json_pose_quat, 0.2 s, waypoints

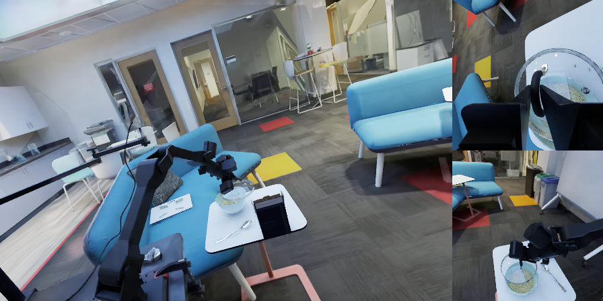R 405 472 157, 58 31 -75, -23 -82 -52, 10. Camera 256 -441 623, 16 93 -33, 92 -26 -29
{"arm": {"position": [0.405, 0.472, 0.157], "rotation": [0.228, -0.916, 0.193, -0.268], "gripper": 0.010}}

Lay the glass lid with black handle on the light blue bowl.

{"arm": {"position": [0.362, 0.479, 0.156], "rotation": [0.226, -0.910, 0.213, -0.274], "gripper": 0.000}}
